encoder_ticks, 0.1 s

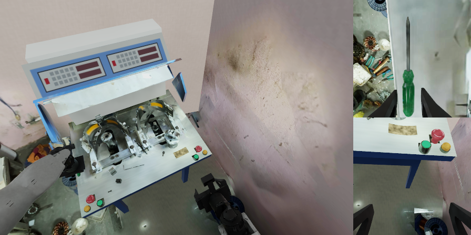R joints 28 -11 21 116 9 -36 0, 388 -61 80, 73 23 -64, 41 -90 14, 89. L joints 5 57 -28 -82 102 43 -46, 483 535 17, 16 17 -97, 40 -91 -9, 28. Torso joints -205. Base. Camera 158 60 825, 63 0 -78, 0 -100 0
2365,1923,2286,3363,2151,1637,2051,89,2101,2697,1730,1113,3205,2542,1520,28,-205,0,0,2048

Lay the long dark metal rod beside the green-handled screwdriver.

2365,1923,2286,3363,2151,1637,2051,89,2100,2698,1731,1110,3211,2542,1513,28,-205,0,0,2048
